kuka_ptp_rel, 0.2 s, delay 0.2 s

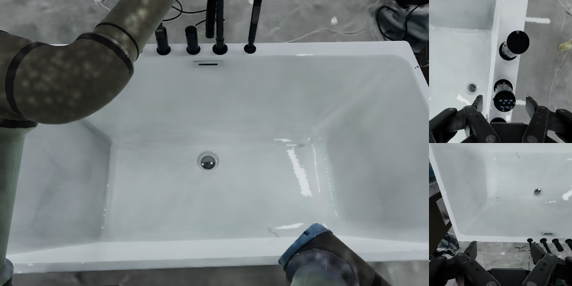R joints 44 -127 110 -96 -71 -42, 376 -376 977, 48 -2 -88, 0 100 -2, 88. L joints 70 -35 39 -92 -91 65, 820 150 659, -5 1 -100, 99 11 -5, 72. Camera 73 7 1309, 45 -3 -89, -3 -100 1

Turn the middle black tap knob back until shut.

L: PTP_REL {A1 -0.16, A2 -1.53, A3 1.76, A4 -0.17, A5 0.00, A6 -0.17}
L: GRIP(87.6)
